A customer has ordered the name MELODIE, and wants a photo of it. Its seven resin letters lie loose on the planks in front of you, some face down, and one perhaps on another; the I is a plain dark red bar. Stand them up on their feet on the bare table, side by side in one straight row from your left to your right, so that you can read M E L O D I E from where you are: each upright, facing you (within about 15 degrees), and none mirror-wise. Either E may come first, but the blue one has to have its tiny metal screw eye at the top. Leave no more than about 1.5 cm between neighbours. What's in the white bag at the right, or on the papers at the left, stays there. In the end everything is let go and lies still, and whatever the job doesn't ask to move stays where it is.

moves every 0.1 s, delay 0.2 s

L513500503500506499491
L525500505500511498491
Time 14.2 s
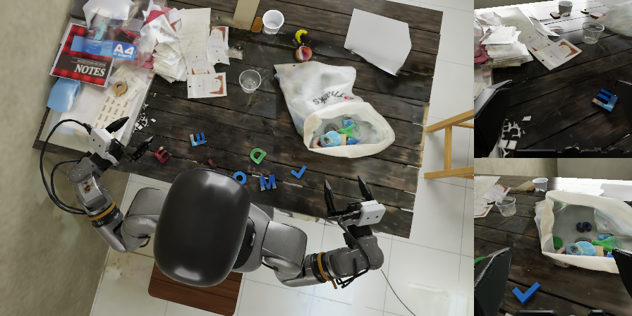C580 R566662266485525596599506514082e535671207 L436665299560528575578497438082e428669229

L537502505500516498495
L542504504500518498500
L536505502500516499500
L537506500500516500500
L539507498501517501500
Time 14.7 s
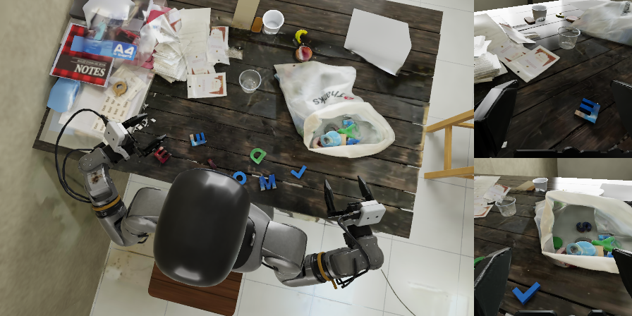C580 R566662266485525596599506514082e535671207 L450666301575525561564494423074e427670233

L537506497501516501500e495499509
L537507495501516502500e495498509
L540507492501518502500
L537506492501516501500
L536508489501516503500
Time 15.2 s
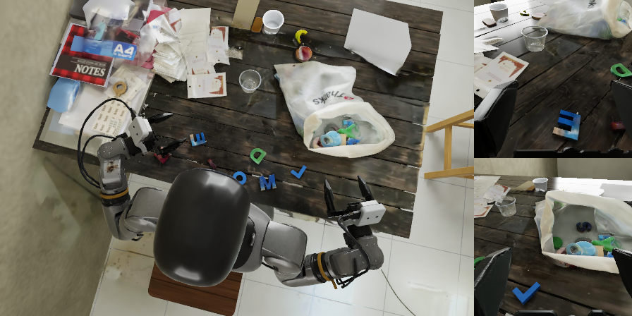C580 R566662266485525596599506514082e535671207 L463669300585526545548495412074e426671237

L537510487501517504500
L533509487502516504500
L533510485502516505500
L534512482502517505500
L528510484502514504500
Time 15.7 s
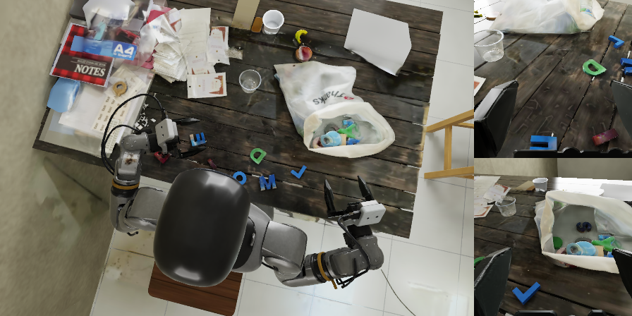C580 R566662266485525596599506514082e535671207 L479673295593530522524497403074e426672243

L528512482502514505500
L529513479502516507500
L524510482502514506500
L522513479502514507500
L523516476502515508500
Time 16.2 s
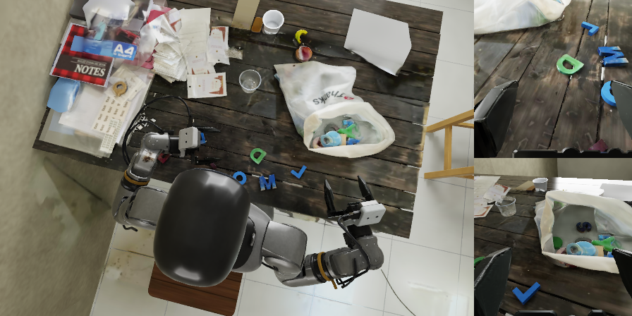C580 R566662266485525596599506514082e535671207 L491679288592538502503500400074e427673249

L518512481502512506500
L517514479502513507500
L517517477502513508500
L514513481502511507500
L510513481501510506500e501498512
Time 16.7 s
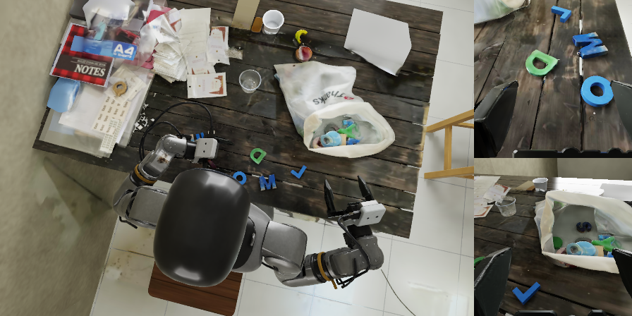C580 R566662266485525596599506514082e535671207 L497685280588546488486501401074e427673253

L508513482502510506500
L508514482502510506500
L507511486502508505500
L504510489501506505500
L503508491501505504500
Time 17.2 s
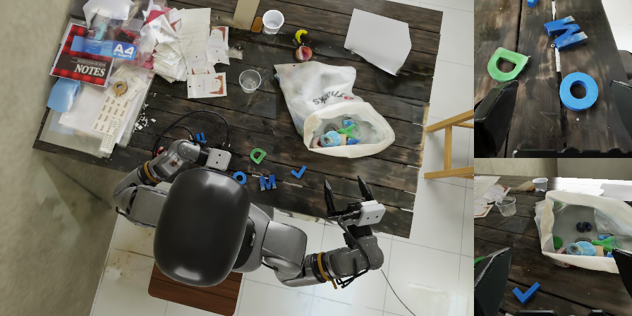C580 R566662266485525596599506514082e535671207 L501691273580555477472500404074e428672258

L502507493501504503500
L502505495502504502500
L502505496502503502500
L503504496502503502500
L503504495501503502500
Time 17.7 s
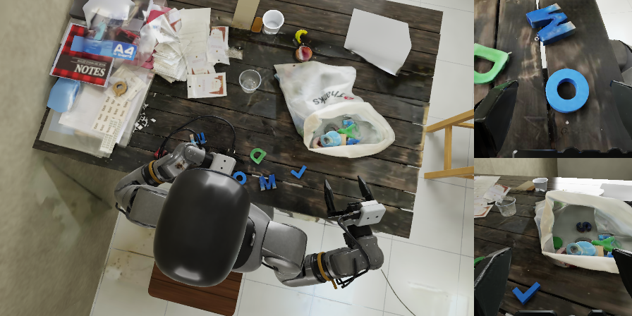C580 R566662266485525596599506514082e535671207 L502695269575560472466499406074e429673260

L503503496501503502500
L502501497
hold
L502499500
L502498500
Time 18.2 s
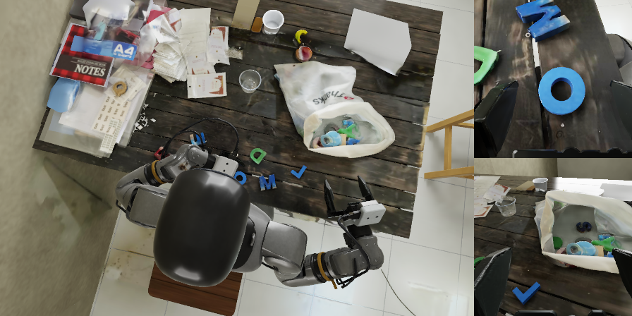C580 R566662266485525596599506514082e535671207 L502696268573562471464498407074e430673261

L502498500
L502498500
L502497500
L502498500
L502498500
L502498500
L502497500
L502498500
L502498500
L502501500501507499500
L502504500501512499500
L502506500501514499500
L501504498500510499500
L500503498500505499500
L501503498
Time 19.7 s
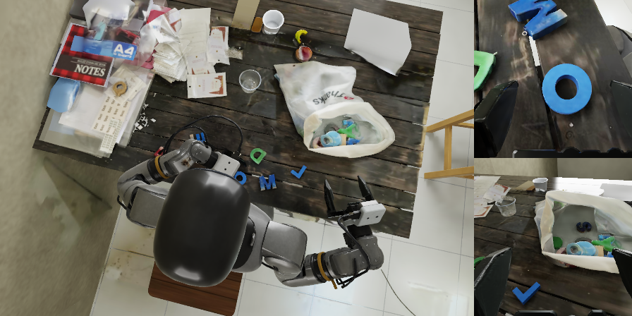C580 R566662266485525596599506514082e535671207 L502698268569563464454500411074e431672264

L501505499
L501505500
L501502500
hold
hold
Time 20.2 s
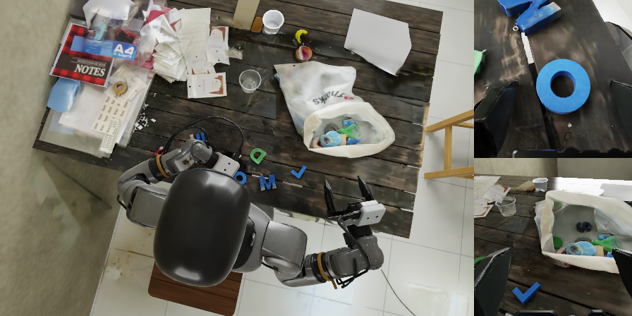C580 R566662266485525596599506514082e535671207 L502701268568562461451499413074e431672264

hold
hold
L501499500500500500460
L501499500500500500460
L501499500500500500460
L500499500500501500460
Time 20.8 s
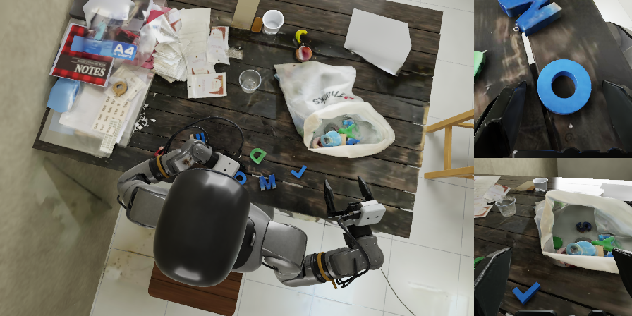C580 R566662266485525596599506514082e535671207 L502701268568562462451500413040e431673264

L501499500500501500462
L501499500500501500462
L501500501500500500462
L500500501
hold
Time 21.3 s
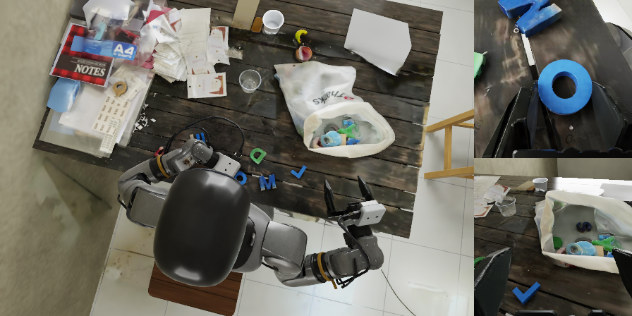C580 R566662266485525596599506514082e535671207 L503700268568562461451499413039e431672265

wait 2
L500489501
L500478501
L500476505505503501490
L499482508509506503490
L498488514514509506490
L497491516516511508490
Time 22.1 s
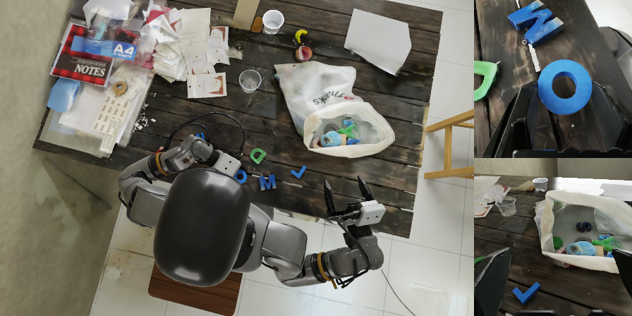C580 R566662266485525596599506514082e535671207 L503694270566565463448503414039e433671269

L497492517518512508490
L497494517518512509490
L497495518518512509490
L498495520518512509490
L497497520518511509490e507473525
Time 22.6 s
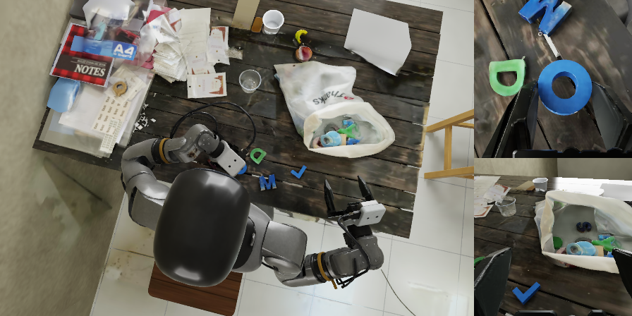C580 R566662266485525596599506514082e535671207 L502690277551581471432518429039e437664281

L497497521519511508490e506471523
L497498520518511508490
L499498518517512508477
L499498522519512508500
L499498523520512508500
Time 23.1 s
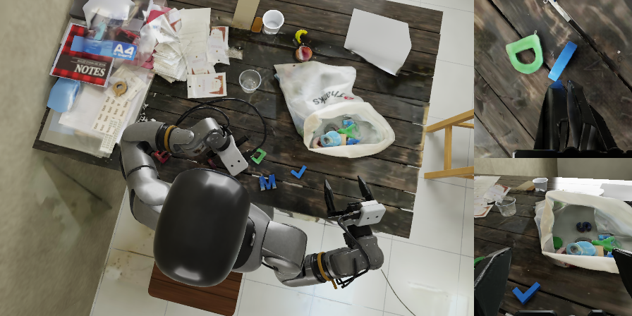C580 R566662266485525596599507514082e535671207 L501688285537592486418526449000e440655290

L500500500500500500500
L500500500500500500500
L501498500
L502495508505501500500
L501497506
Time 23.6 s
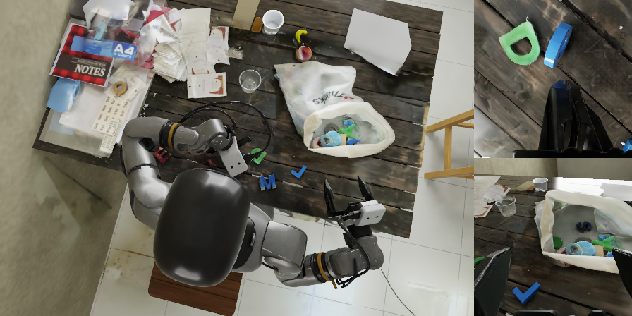C580 R566662266485525596599507514082e535671207 L501689286531595492412525459000e442652292

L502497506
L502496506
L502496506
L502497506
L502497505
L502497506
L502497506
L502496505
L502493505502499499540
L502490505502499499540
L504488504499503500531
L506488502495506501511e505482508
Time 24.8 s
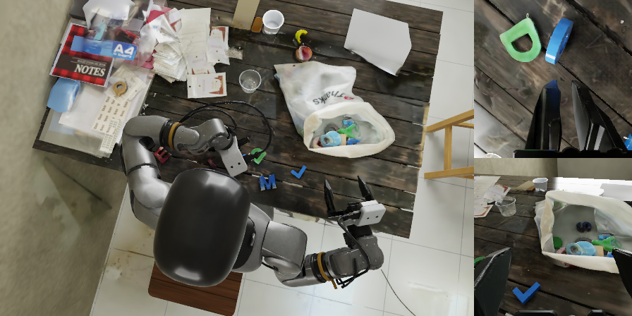C580 R566662266485525596599507514082e535671207 L500688287530595493412525459031e443650293

L508490500490510503500e509480510
L507493498487512504500
L508496495485513505500
L508495497487512504500
L508496499488512504500e518488506
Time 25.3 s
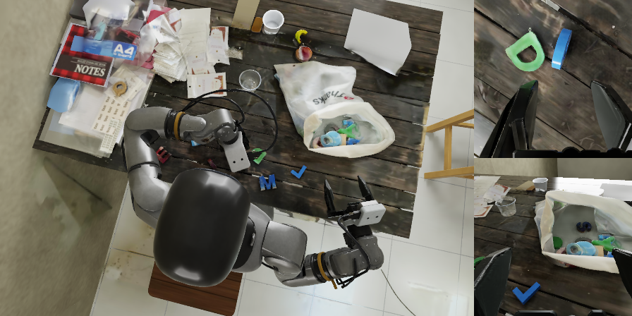C580 R566662266485525596599507514082e535671207 L502685286524595478406516469041e446646295

L507498500489511504500e518487506
L505498501492507503500
L505500500493505502500
L504499502494505501500
L506498502494505501500e513490503
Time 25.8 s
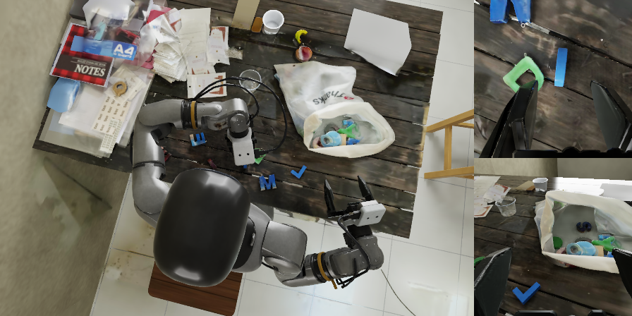C580 R566662266485525596599507514082e535671207 L504686284511591459401505484041e454643297

L505499502494505501500e513488503
L505500501494505501500
L505500501495503500500
L504497503
L503496504e502492501
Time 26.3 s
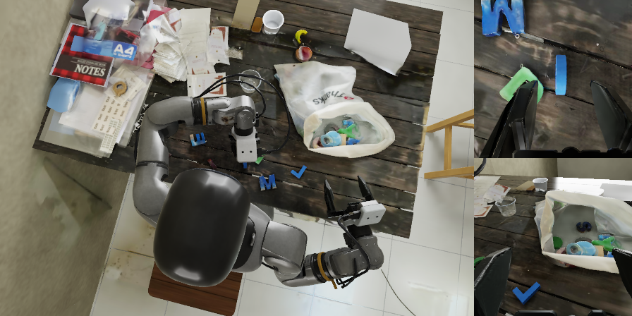C580 R566662266485525596599507514082e535671207 L506688283504587451400500493041e458642298

L503495503e501492501
L504495504
L504495504
L504495504
L504495504
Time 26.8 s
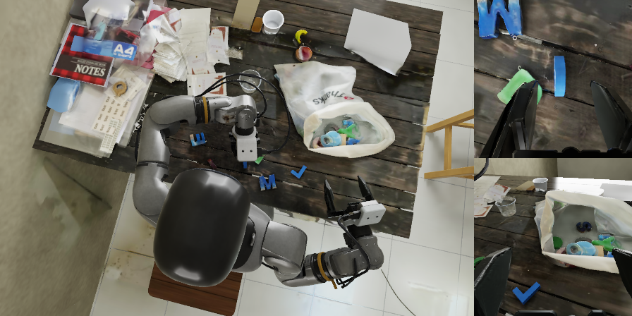C580 R566662266485525596599507514082e535671207 L505688282502586450400499494041e459641298

L505495504
L504495504
L504494504
L504494504
L504494504
L505495504
L505500504
L505504504
L504504504
L504504504e504492501
L505504504e505490501
L504504503
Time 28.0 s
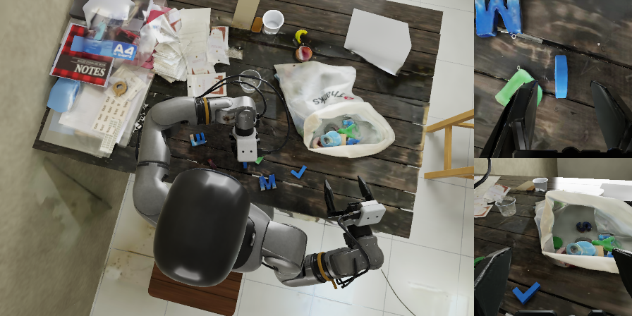C580 R566662266485525596599507514082e535671207 L506690282503586449400499494041e460642298

L504502503
L505500504
L505501504
L505502504e504494501
L504503505e504493501
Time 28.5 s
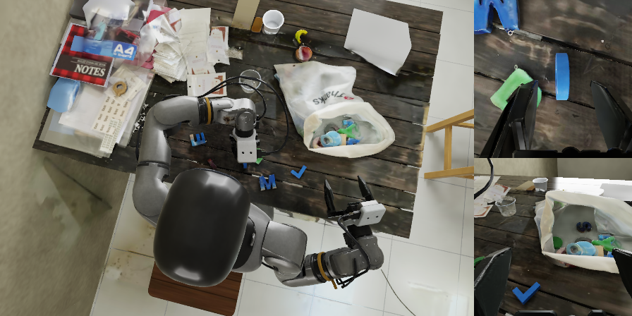C580 R566662266485525596599507514082e535671207 L506693282502586449400499494041e461641298

L503501504
L504498504
L505496504
L505495505
L506495505
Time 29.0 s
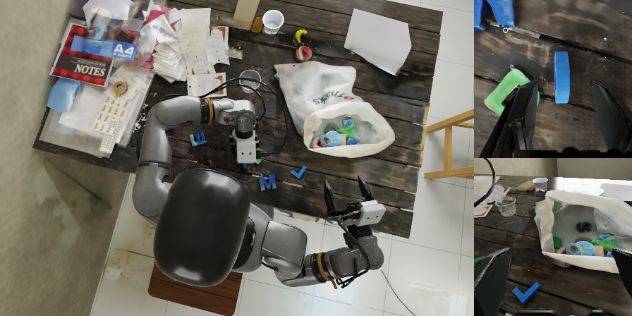C580 R566662266485525596599507514082e535671207 L505695282502586449400499494041e462640298

L505495504
L505495504
L505495504
L505495505
L505495505
L505495505
L505495504
L505495504
L504495503
L504495504
L504495504
L504496504
L504496504
L504496504
L504496503
L504496503
L504496503
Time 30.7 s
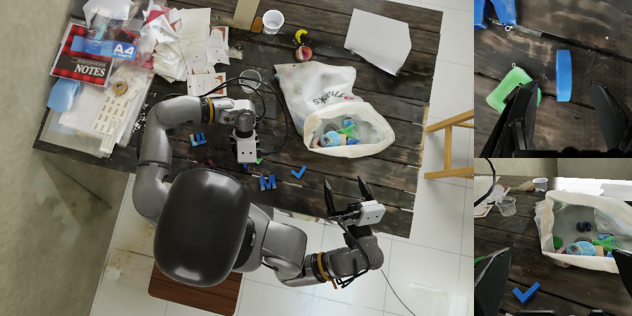C580 R566662266485525596599507514082e535671207 L506695282503586449400499494041e462640298

L504496503
L504496503501499499460
L504496503501499499460
L504496503501499499473
L504496503501499498492
L504496503501499498492
L503496503500499498492
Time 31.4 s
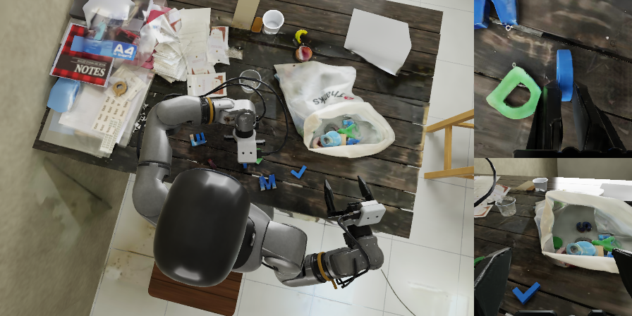C580 R566662266485525596599507514082e535671207 L506695283503586450400499493009e462640298

L503496502
L502497502
L502497502
L502497503
L502497502
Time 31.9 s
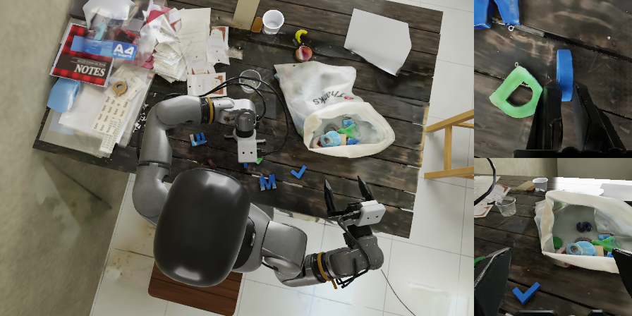C580 R566662266485525596599507514082e535671207 L506695283504586450400500493009e462639298

L502497502
L503497502
L502497502
L502497502
L502497502
L502497502
L503497502
L503497502
L502486502
L502475502
L501475505503495501492
L501482508505490503492
L500487513507485506492
L499489516509482507492
L498490517510481508492
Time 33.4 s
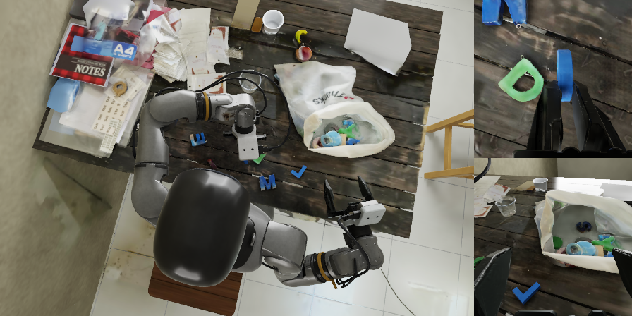C580 R566662266485525596599507514082e535671207 L506687286505589455401497484009e460633298

L497492518510480508492e500478498
L497493518510480508492
L496495519510480508492
L496497519510479509492
L497496520510479509492
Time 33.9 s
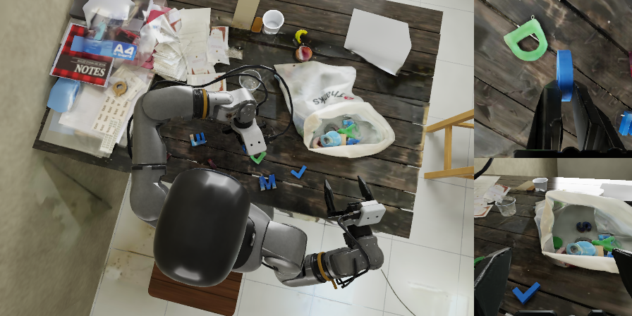C580 R566662266485525596599507514082e535671207 L505684292504595469409491460009e460625298

L497497520511480508492
L496497521511480508492
L496498522511479508492
L497499521511479508492
L497500523512479508492
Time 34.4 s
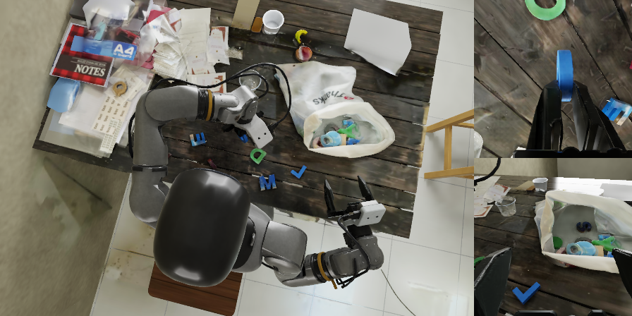C580 R566662266485525596599507514082e535671207 L503683300497599485427487433009e464621297

L496500523512479508492
L496500524512479508492
L495501524512479508492
L495502525513479508492
L495502525513479507492
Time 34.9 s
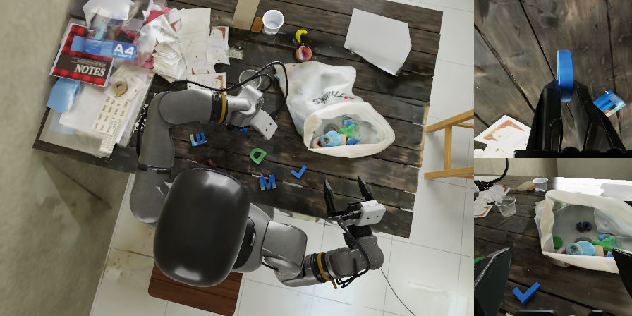C580 R566662266485525596599507514082e535671207 L502684306487599497447490416009e470621296

L496501519509485505492
L496502516508487504492
L496503515507489504492
L496503514507490504492
L496503513505493502492
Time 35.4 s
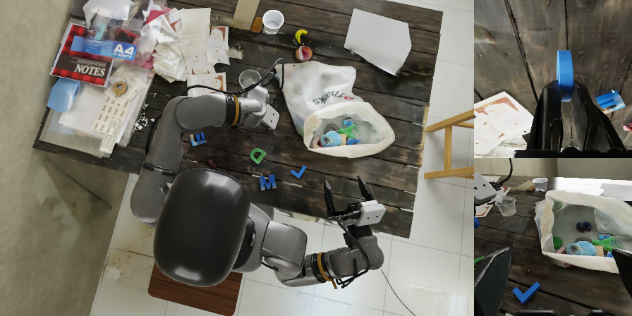C580 R566662266485525596599507514082e535671207 L501687312478597505468498405009e477624294

L497503510504496501492
L498504508503498500492
L499504507503499500492
L498504508503499500492
L499503508503499500492
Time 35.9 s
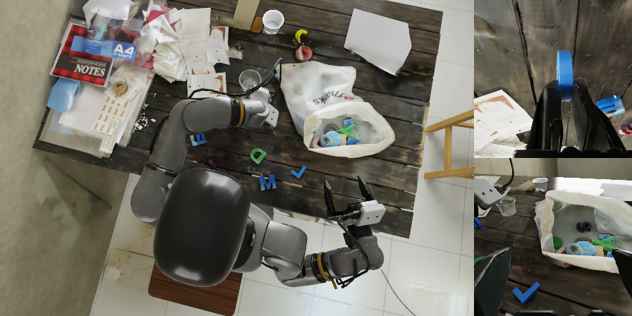C580 R566662266485525596599507514082e535671207 L501689313476597505473499404009e479626293

L499501507503499500492
L499499507503499500492
L499498507503499500492
L499498507503499500492
L499498507503499500492
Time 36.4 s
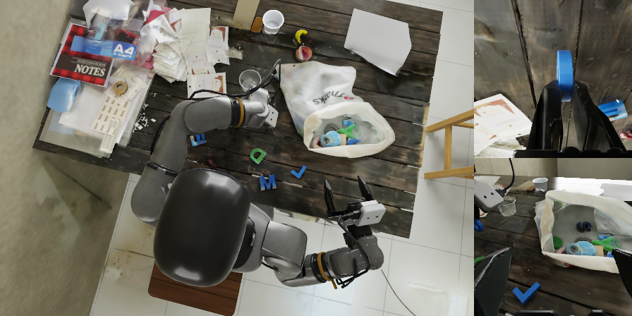C580 R566662266485525596599507514082e535671207 L501691313476597506474499404009e479628293

L499498507503499500492
L499497506503499500492
L499497506
L499498505
L499498504
L499498504
L499498504
L499498504
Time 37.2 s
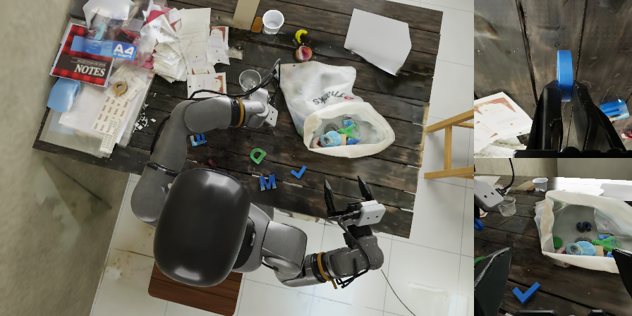C580 R566662266485525596599507514082e535671207 L500690314476597507474500403009e479628293

L499498504
L499498504
L500498504
L500498504
L500498504
L500498504
L499500504
L499503503
L499506501
L499506501
L500504501
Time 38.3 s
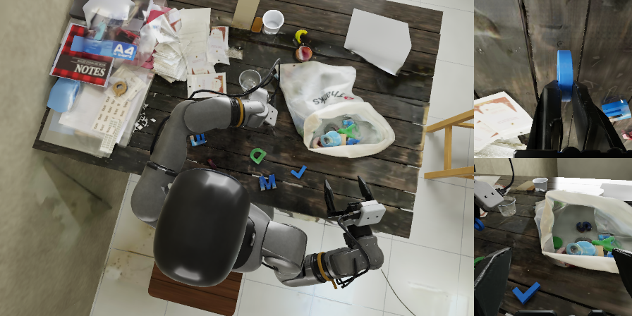C580 R566662266485525596599507514082e535671207 L500691314476597508474501403009e479628293

hold
hold
hold
L500500501500500500526
L500500500500500500526
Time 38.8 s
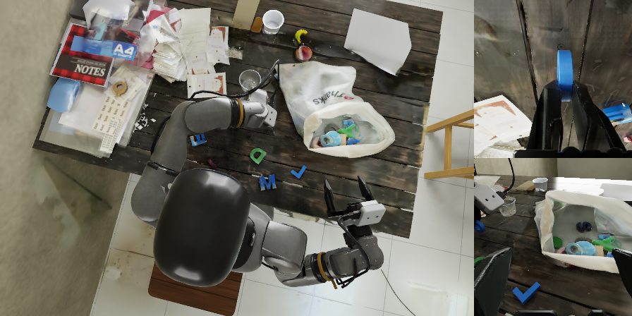C580 R566662266485525596599507514082e535671207 L500692314476597508474501403009e479629294

L500500500500500500519
hold
hold
hold
hold
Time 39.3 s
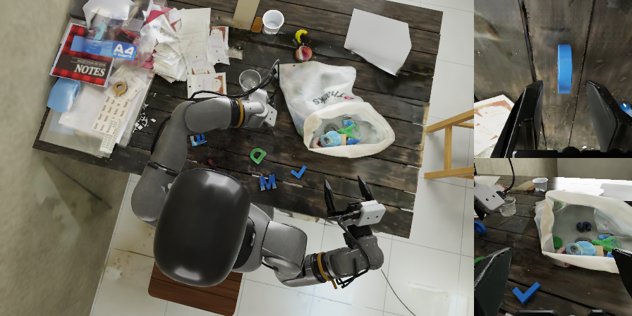C580 R566662266485525596599507514082e535671207 L500692315476597508474502403033e478628294

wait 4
L500487499500500500510
L500474499500500500510
L498476496496502497506
L496487492491503494500
L495495488485505491500
L498495486483507489500
L498496484482508488500
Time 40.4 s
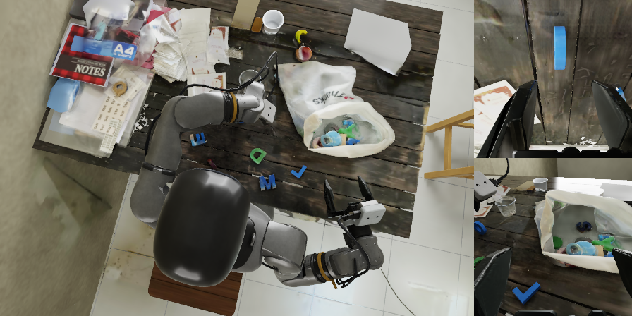C580 R566662266485525596599507514082e535671207 L498685314481598501473496404043e473624295

L498497483482508487500
L498497483482508486500
L498497483482508485500
L498497482483508485500
L499497482483508484500
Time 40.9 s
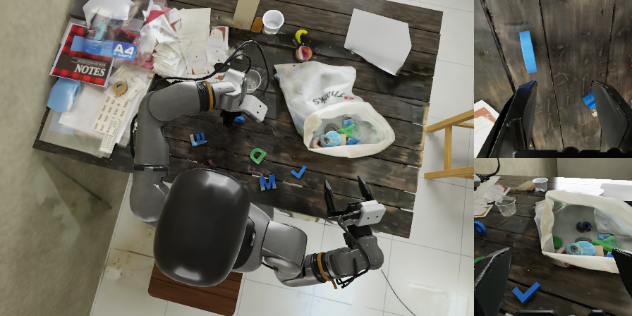C580 R566662266485525596599507514082e535671207 L495685308497597477462478410043e461624298

L499497482484508483500
L499497482485507482500
L498497481486507481500
L498497480487507480500
L498498480488507479500
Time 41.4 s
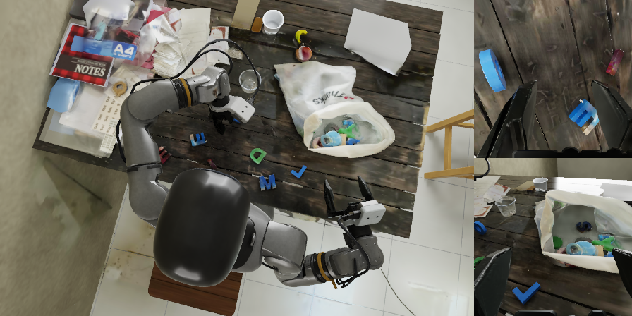C580 R566662266485525596599507514082e535671207 L492685302515588455449468420043e450628298

L498498480489507478500
L497499479492507477500
L496500478494506476500
L496502477496507477500
L496504477498507477500
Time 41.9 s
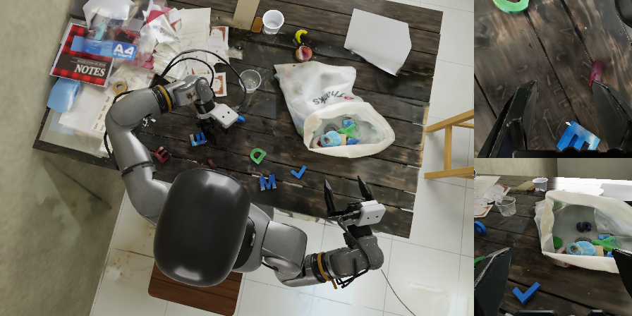C580 R566662266485525596599507514082e535671207 L487688294534573441435473429043e439635295

L496506479501507480500
L495506482503506484500
L497505484504506487500
L499502489503504491500
L500502491502503493500
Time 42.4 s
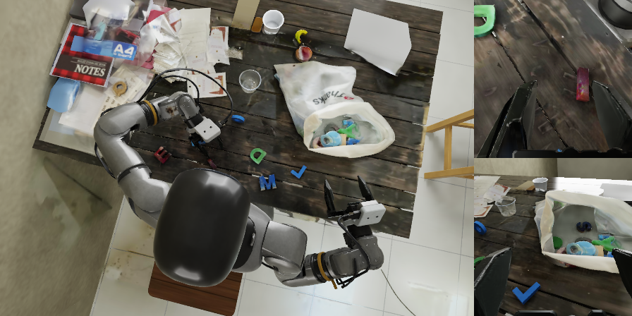C580 R566662266485525596599507514082e535671207 L483692285545564438425490435043e432640290

L500502492502503495500
L499503492501503495500
L499503493501502496500
L499503493501502496500
L499503494501501497500
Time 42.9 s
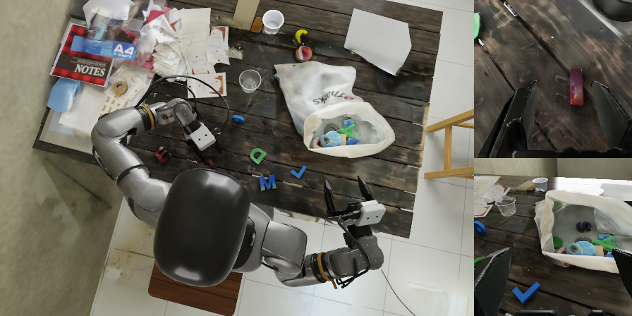C580 R566662266485525596599507514082e535671207 L483694282546563438421497439043e430641289

L499502493500502497500
L499501493500501497500
L500500495
L501499496
L502498497
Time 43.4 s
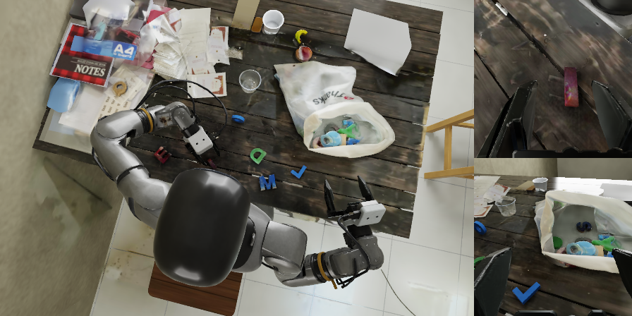C580 R566662266485525596599507514082e535671207 L481696281547564439420501440043e429642288

L501498497
L501498496
L501498497
L501498497
L502498497
L502498497
L502498497
L502498497
L502498497
L502498497
L501498498
hold
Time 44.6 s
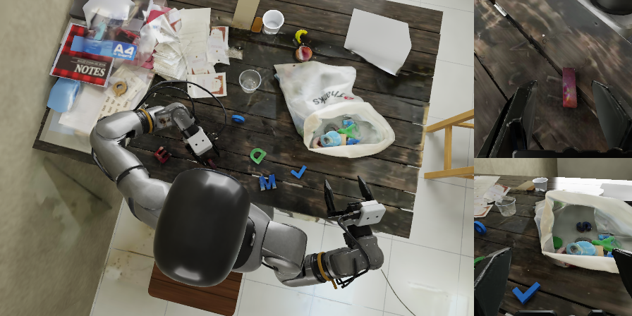C580 R566662266485525596599507514082e535671207 L482696280547563438420501440043e429642288

hold
hold
L500503500
L500506500500498500500
L500508501
L499507501
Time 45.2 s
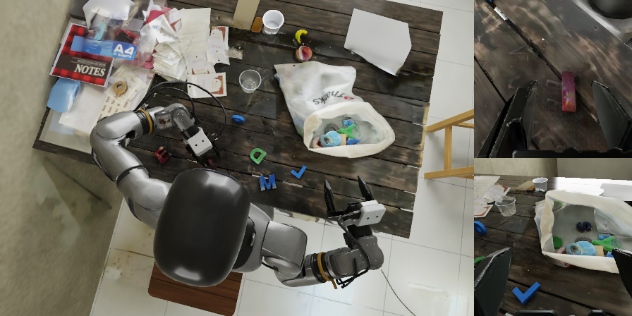C580 R566662266485525596599507514082e535671207 L482696280548562438421501439043e429643288

L499507501
L499507501
L499508501
L499508501
L499506501
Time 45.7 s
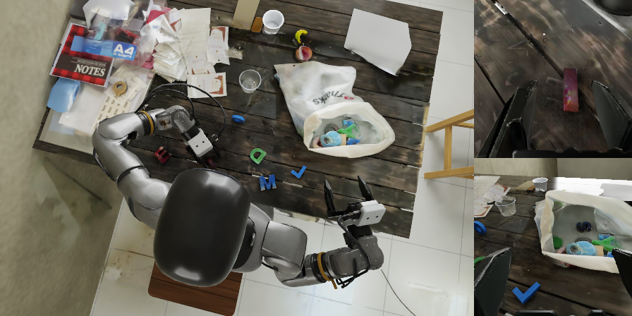C580 R566662266485525596599507514082e535671207 L482699280549562439421501438043e429644288

L499503501
L499502501
hold
L499502501
hold
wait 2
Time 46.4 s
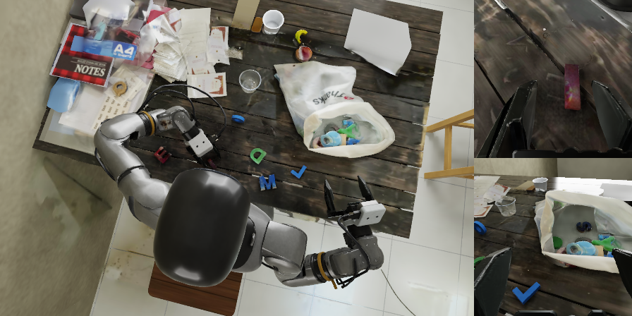C580 R566662266485525596599507514082e535671207 L482700280549562439421501438043e430645288

hold
hold
hold
hold
hold
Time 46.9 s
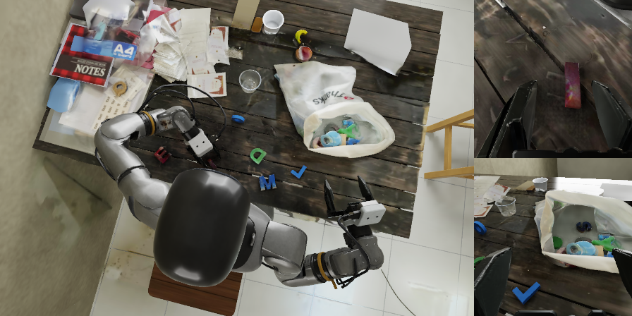C580 R566662266485525596599507514082e535671207 L482700280549563439421501439043e430645288

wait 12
L500500500500500500460
L500500500500500500460
L500500500500500500472
L500500500500500500491
L500500500500500500491
L500500500500500500491
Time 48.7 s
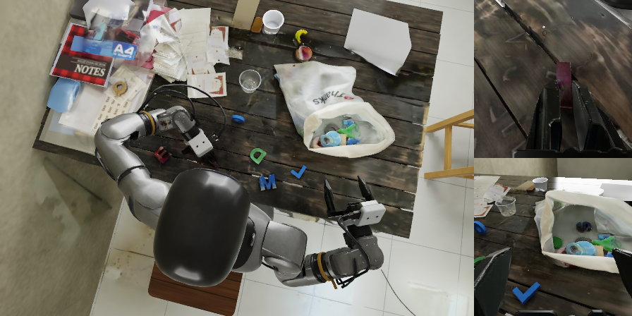C580 R566662266485525596599507514082e535671207 L482700280549563439421501439010e430645288

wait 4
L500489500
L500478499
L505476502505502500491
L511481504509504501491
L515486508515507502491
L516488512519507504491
